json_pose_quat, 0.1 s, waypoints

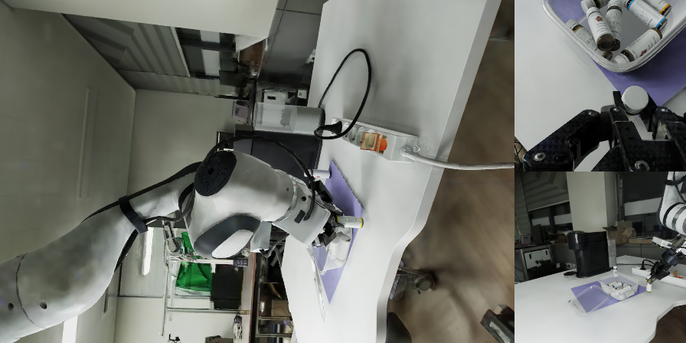R 514 -126 67, 41 50 -77, 78 -63 1, 23. Camera 26 -475 310, 89 45 -10, -6 -11 -99
{"arm": {"position": [0.514, -0.126, 0.067], "rotation": [0.143, -0.848, -0.405, -0.311], "gripper": 0.023}}

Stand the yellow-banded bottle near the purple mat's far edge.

{"arm": {"position": [0.515, -0.115, 0.129], "rotation": [0.198, -0.833, -0.397, -0.330], "gripper": 0.000}}
